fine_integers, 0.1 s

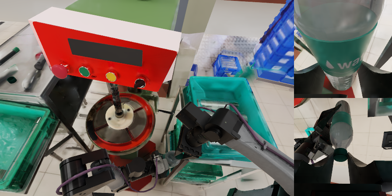R 152 -70 232, 13 21 -97, -27 -93 -24, 29. L 172 -40 57, 38 -91 -19, -92 -34 -20, 61. Camera -48 70 805, 64 -1 -77, 2 -100 3
15168,-7045,23182,-28761,4165,-1434,2905,17224,-3965,5700,15799,-13001,15010,6083

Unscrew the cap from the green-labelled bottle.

15091,-6759,24078,-28995,-3774,-2569,0,17053,-3982,5609,15743,-13152,14912,2074
